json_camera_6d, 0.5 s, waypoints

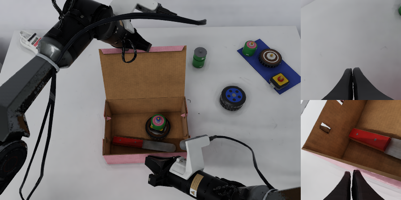R 1 150 647, -73 -21 65, 67 -4 74, 0. L -50 -144 663, 25 -2 97, 88 43 -21, 0. Camera 706, -2 -49 -87
{"right": {"position": [0.001, 0.150, 0.647], "rotation": [0.129, -0.978, -0.164, 0.671, -0.036, 0.741], "gripper": 0.000}, "left": {"position": [-0.050, -0.144, 0.663], "rotation": [0.416, -0.901, -0.128, 0.875, 0.434, -0.214], "gripper": 0.000}}

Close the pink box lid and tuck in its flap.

{"right": {"position": [0.001, 0.150, 0.647], "rotation": [0.124, -0.978, -0.170, 0.670, -0.044, 0.741], "gripper": 0.000}, "left": {"position": [-0.050, -0.151, 0.658], "rotation": [0.408, -0.900, -0.156, 0.874, 0.434, -0.220], "gripper": 0.000}}
